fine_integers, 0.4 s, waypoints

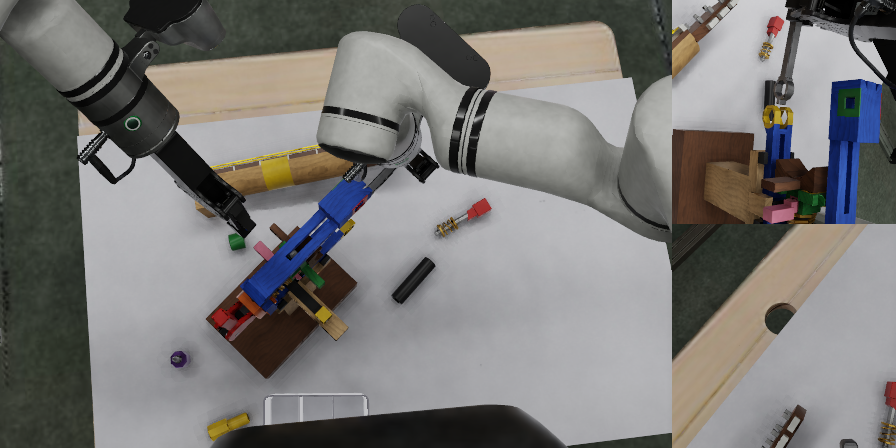R 381 -92 195, 18 -21 -96, -77 -64 -1, 10. L 294 88 305, -47 -42 -78, -55 -55 63, 0. Camera 147 14 1018, 19 -2 -98, -11 -99 0
38142,-9249,19473,27169,-12838,3799,978,29411,8849,30498,23065,-9700,-3822,0

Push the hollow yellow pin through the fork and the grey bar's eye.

37714,-8731,19364,27155,-12718,3826,0,29424,8871,30488,23049,-9715,-3835,0
